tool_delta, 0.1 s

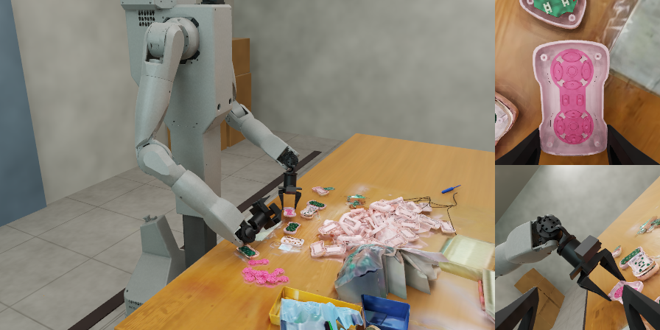R 105 744 1579, 56 -25 79, 66 72 -24, 70. L 185 844 1762, -4 95 -30, -100 -3 3, 52. Base. Camera 885, 0 34 94, 100 0 0

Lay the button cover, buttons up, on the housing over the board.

R497501510500501500501 L506493477494515493493 B500500500
